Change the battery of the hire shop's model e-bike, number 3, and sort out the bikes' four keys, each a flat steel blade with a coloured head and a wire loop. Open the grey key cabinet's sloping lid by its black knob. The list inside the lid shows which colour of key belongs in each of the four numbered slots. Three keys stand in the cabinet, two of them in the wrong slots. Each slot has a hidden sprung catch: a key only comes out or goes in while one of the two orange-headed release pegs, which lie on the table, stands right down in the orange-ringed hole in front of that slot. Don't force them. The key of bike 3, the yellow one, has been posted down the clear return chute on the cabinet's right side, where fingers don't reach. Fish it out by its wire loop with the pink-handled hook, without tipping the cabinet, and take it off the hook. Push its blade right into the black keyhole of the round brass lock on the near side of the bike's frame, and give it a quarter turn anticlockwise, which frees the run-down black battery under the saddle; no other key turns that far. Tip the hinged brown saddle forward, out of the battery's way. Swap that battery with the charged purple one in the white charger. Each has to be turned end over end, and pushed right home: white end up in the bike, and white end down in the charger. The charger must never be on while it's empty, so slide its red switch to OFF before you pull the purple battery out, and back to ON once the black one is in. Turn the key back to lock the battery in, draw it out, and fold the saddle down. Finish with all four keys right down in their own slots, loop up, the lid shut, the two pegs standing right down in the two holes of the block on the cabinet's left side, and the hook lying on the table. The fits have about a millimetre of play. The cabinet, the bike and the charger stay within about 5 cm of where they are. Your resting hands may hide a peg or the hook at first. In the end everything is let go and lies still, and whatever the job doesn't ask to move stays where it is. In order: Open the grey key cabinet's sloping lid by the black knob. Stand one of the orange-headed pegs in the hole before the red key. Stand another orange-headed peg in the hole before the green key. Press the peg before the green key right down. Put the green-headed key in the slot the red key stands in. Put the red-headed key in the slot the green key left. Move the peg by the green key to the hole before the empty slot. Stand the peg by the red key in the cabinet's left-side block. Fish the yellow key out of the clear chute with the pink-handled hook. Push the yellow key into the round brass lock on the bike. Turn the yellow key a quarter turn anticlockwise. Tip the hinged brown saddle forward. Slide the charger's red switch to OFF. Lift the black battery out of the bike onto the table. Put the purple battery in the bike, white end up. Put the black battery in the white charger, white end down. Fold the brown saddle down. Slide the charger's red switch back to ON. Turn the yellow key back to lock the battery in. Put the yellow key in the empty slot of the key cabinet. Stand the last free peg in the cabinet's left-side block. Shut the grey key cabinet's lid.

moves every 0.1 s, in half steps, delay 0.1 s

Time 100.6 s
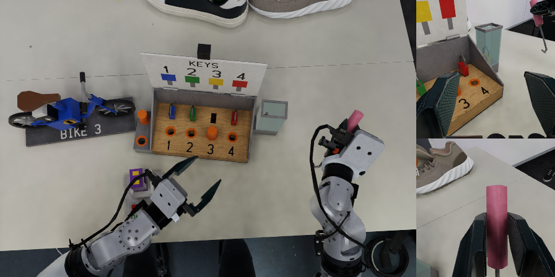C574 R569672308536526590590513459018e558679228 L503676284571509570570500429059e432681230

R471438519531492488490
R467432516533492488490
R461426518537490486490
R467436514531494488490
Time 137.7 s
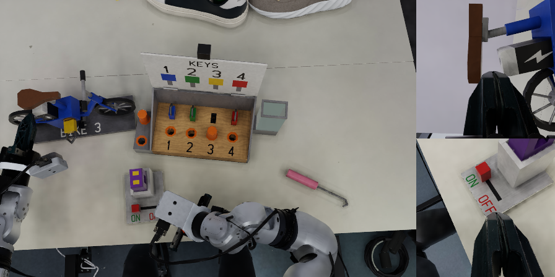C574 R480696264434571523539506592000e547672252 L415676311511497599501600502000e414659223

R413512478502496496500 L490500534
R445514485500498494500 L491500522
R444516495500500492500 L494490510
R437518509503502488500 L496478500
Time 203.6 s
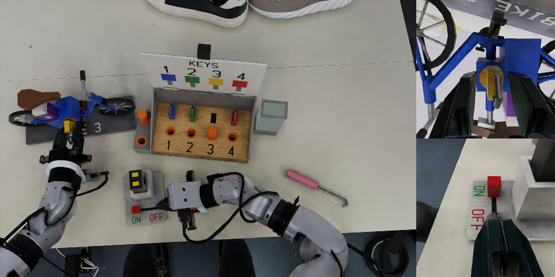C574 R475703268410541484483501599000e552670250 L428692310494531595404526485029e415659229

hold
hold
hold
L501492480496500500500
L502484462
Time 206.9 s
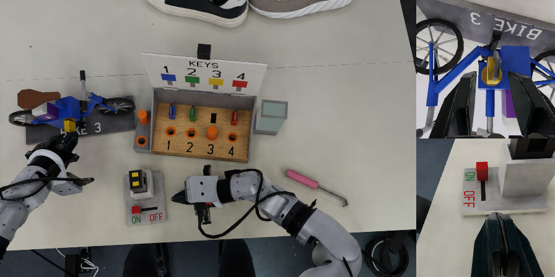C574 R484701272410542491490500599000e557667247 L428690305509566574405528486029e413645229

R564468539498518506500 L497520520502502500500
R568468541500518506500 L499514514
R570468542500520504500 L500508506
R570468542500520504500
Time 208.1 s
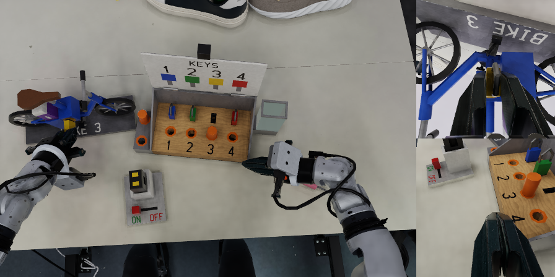C574 R521687289410538519521502598000e568654238 L428693308510566575405528487012e414648232

R582464532502524504500e505492490
R582464532502526504500 L502502492
R586462532502528502500 L503504486
R583464528500526502500 L503504482
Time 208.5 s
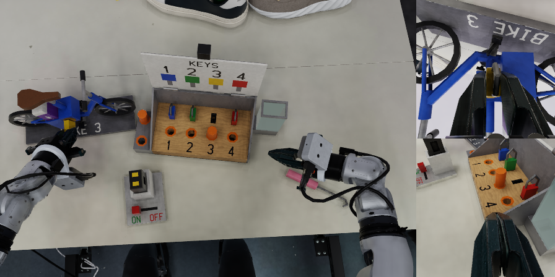C574 R533682294412537530533502594000e569653236 L428693308510565575405529487012e414648232

R581466526500526502500 L503504480
R575466522502524502500 L503502482
R565470517502520502500 L503502484
R555474515502518502500 L501502486
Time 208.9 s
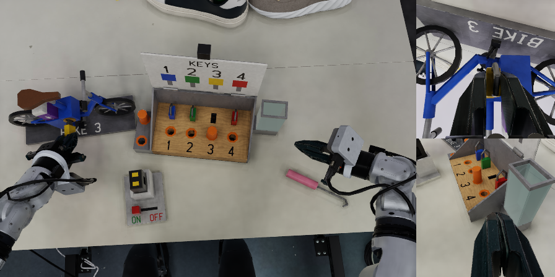C574 R545677297416537540544503590000e569651236 L428694305509565576405528488012e413647230

R547478512502516502500 L503504488
R534486508500512502500 L501502490
R522488505502508502500 L501502486
R514492505 L503502482
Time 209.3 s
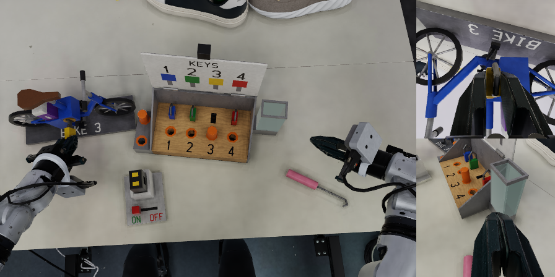C574 R551675299418536545549502587000e569650237 L429694304509565576405528488012e413646229

R510492505 L503502480
R510494503 L503502480
R508496502 L503502480
R508496502 L503502480
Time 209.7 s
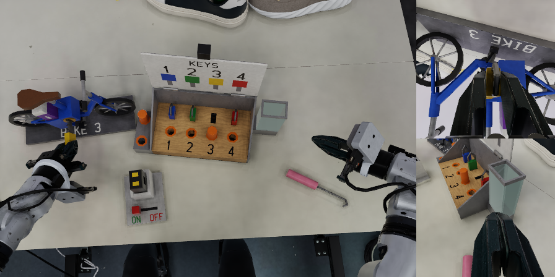C574 R551674299419535546550502587000e569650237 L429694301509566575405528487012e412645227

R506496502 L506496490
R502498500 L504494496
L502496498
hold
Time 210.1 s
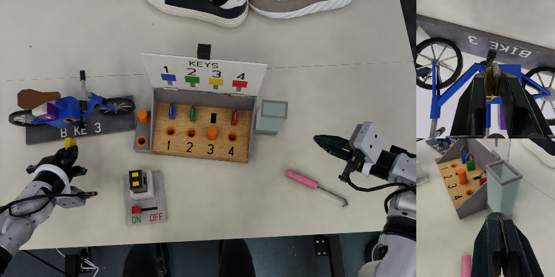C574 R552674299419535547551502586000e569650237 L429695299509566575405528487012e412644226

hold
L502496500
hold
hold
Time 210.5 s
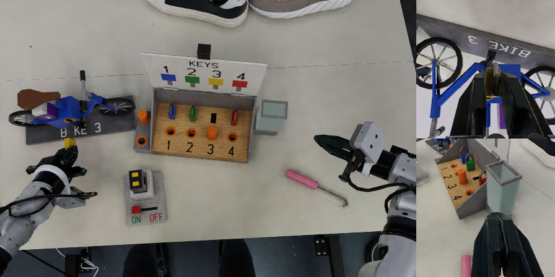C574 R552674299419535547551502586000e569650237 L429694299509566575405528487012e412644225

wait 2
L509492478499496490490
L518484457495492482490
L530482469494488470490
L536486496492486460490
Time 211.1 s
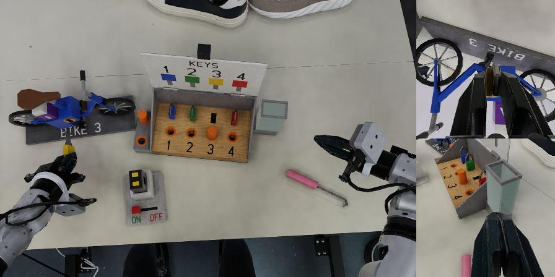C574 R552674299419535547551502586000e569650237 L430693294510567573407533482012e412641223

L532490510490482455490
L528492509486482457490
L524492507486482457490
L524490507486482457490
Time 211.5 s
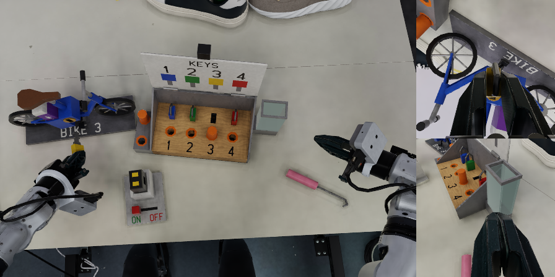C574 R552674299419535547551502586000e569650237 L436691295520567571420553471012e412640223

L524488505488482457490
L526486505488482457490
L526484503488480457490
L526484503488480457490
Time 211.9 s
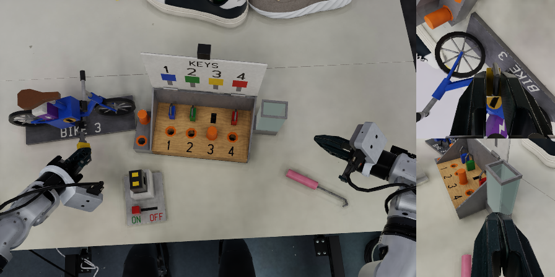C574 R552674299419535547551502586000e569650237 L440689295528567569440568459012e412641224

L526480505488480457490
L528482503488480457490
L528480501488480457490
L530478502488480457490
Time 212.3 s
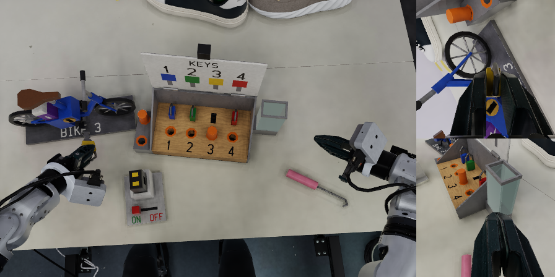C574 R552674299419535547551502586000e569650237 L444686296535564568464577447012e412641224

L530480500488480459490
L530480500488478459490
L532480500488478459490
L534478500488476459490
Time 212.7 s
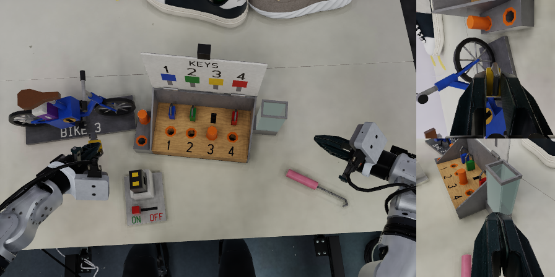C574 R552674299419535547551502586000e569650237 L448683296540560569490578438012e412641224

L536478500488476459490
L538478502488476459490
L540478504488476459490e501528514
L540478504488476461490
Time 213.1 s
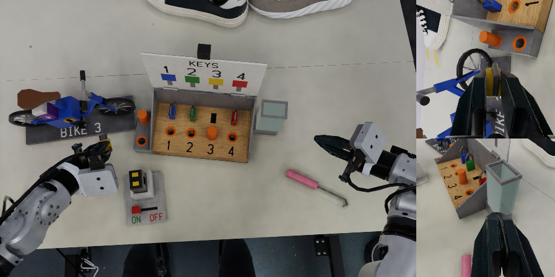C574 R552674299419535547551502586000e569650237 L454679296544555571518572433012e412643226

L542478506488474463490
L540478510486472465490
L543484512484472467490
L547488512484472467490
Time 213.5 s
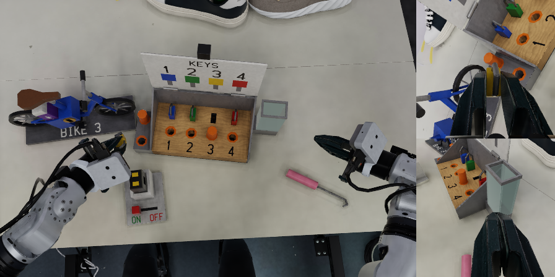C574 R552674299419535547551502586000e569650237 L462675298544550574544560433012e414650231

L553490519482472469490
L553492523481470471490
L555494531479468475490
L556496535477466477490
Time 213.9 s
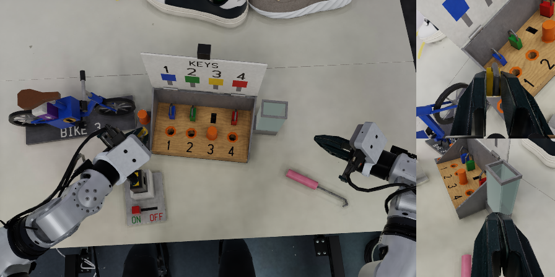C574 R552674299419535547551502586000e569650237 L473672302541549577566542438012e423658244

L560496539477466479490
L564498537479466481490
L537498528487476489490
L541502524485476489490e549482529
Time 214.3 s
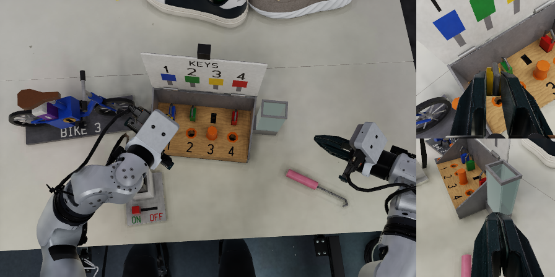C574 R552674299419535547551502586000e569650237 L485671308533553578582525448012e440663256

L553500531485470487490e557476529
L579514528479466483490
L573528528477464485490
L555540527479464489490
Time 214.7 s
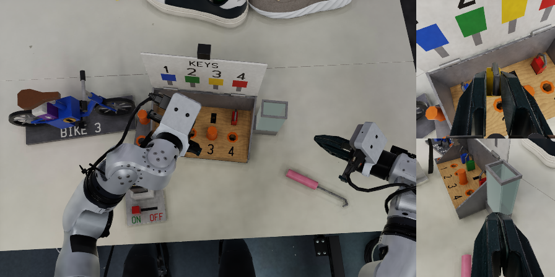C574 R552674299419535547551502586000e569650237 L494672313524559577592512462012e451661261

L539542528482464493490
L527534523488472495490
L521526519494480498490
L519520515498486498490
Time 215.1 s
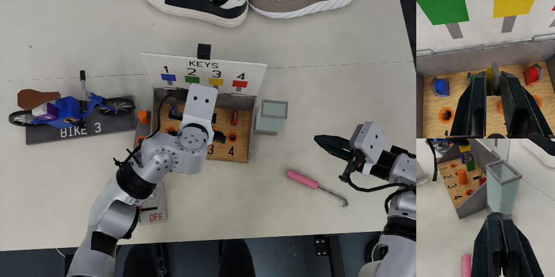C574 R552674299419535547551502586000e569650237 L500680317512568572598503480012e462660262

L521516511500490498490
L519510511500492500490
L520506509502494500490
L518504509502496500490
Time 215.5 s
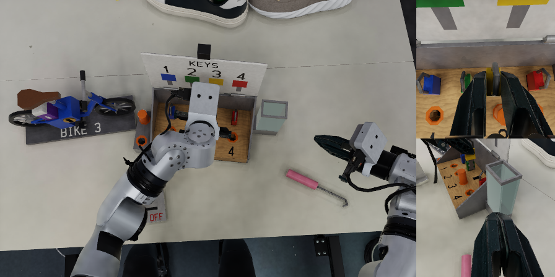C574 R552674299419535547551502586000e569650237 L501685319507571570599501488012e465659261

L518502507502496500490
L520500507
L518500507504498500490
L518496505
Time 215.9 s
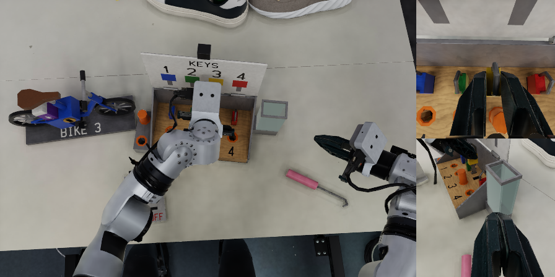C574 R552674299419535547551502586000e569650237 L502688320505573568600500493012e467658261

L516490503506502502490
L514486503508504502490
L514484503508504502490
L516484503508504502490
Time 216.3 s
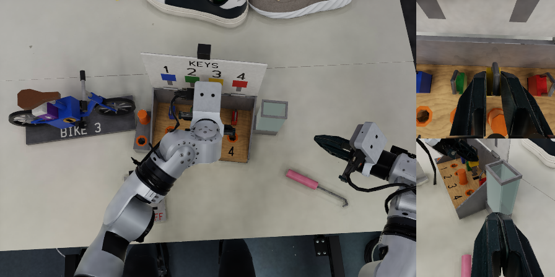C574 R552674299419535547551502586000e569650237 L502689320504574568600500494012e468658261

L514484503508504502490
L512488501506504500490
L508494500
L504496500
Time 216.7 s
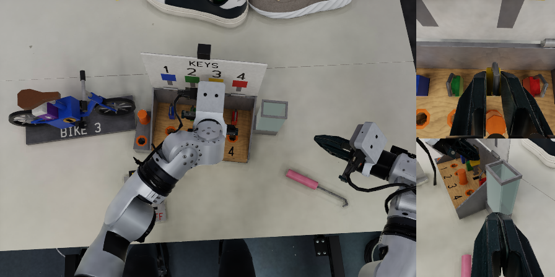C574 R552674299419535547551502586000e569650237 L504687320505572569600500492012e469658261

hold
hold
hold
hold
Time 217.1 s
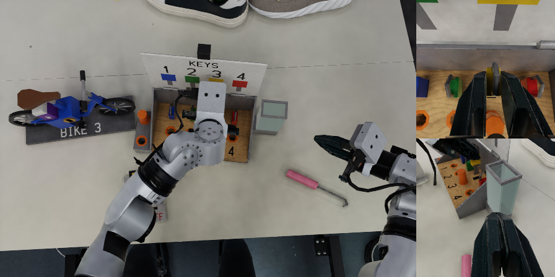C574 R552674299419535547551502586000e569650237 L504687321505571570600500492012e469658261

L500506498
L502510496
L502512496
L504514496500502502490
L502514498
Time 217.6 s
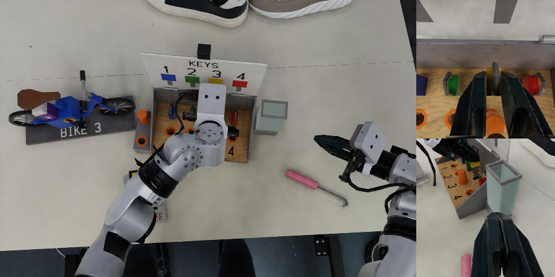C574 R552674299419535547551502586000e569650237 L504688320505571570600501492012e469659261

L502518498
L500516498
L498516500
L500520498
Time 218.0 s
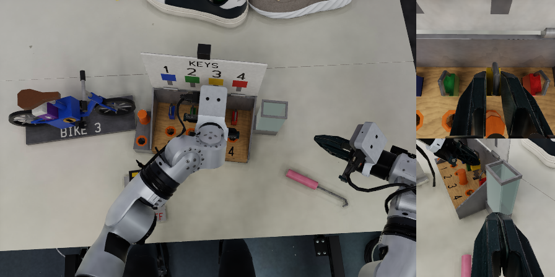C574 R552674299419535547551502586000e569650237 L505690320505571571600501491012e469660261

L498520498
L498514498
L498508498
L498506498
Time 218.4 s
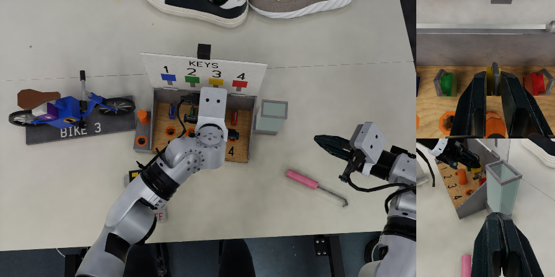C574 R552674299419535547551502586000e569650237 L505692320506571571600501491012e469660260

L500506498
L498506498
L498504498
hold
hold
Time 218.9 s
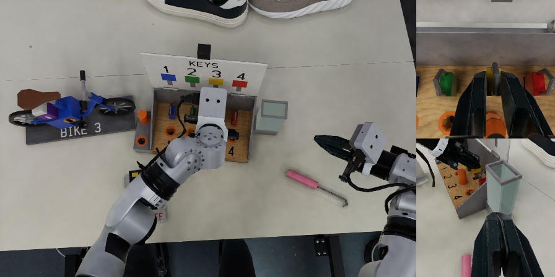C574 R552674299419535547551502586000e569650237 L505692320506571570600501491012e469661260

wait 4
L500524500
L500544502
L498540502
L498520502
L500508500500500500519
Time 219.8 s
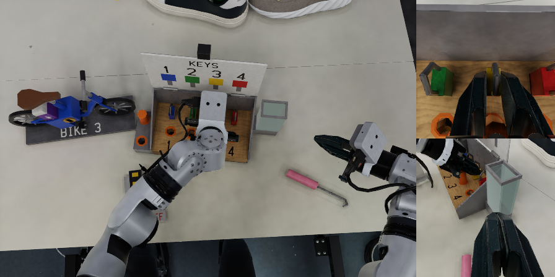C574 R552674299419535547551502586000e569650237 L505697320505571570600501492012e469662259

L500508500500500498519
L498506500500500498514
L506492504
L504490506
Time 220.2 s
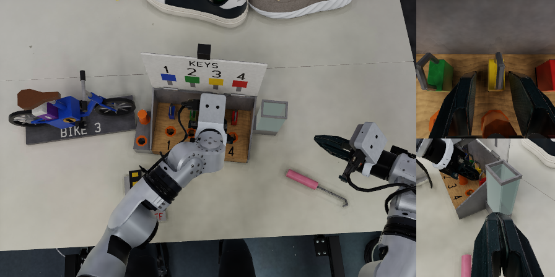C574 R552674299419535547551502586000e569650237 L504699319505572569600501492029e469663259

L502492504
L502494502
L499466474500504500500
L497436446498508502500
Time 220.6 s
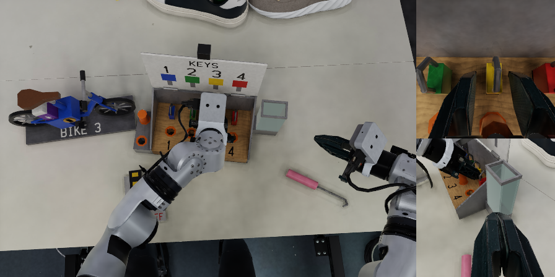C574 R552674299419535547551502586000e569650237 L505698319505571570600501492029e469663259

L503440446490524501500
L512454467486536501500
L505478478482540505500
L505490478480542505500
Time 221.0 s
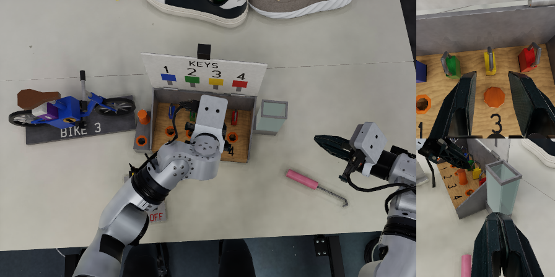C574 R552674299419535547551502586000e569650237 L504688313512574567598504478029e465662260

L499502472478542505512
L495506472478538505512
L495508478484526503507
L495510482488518503500
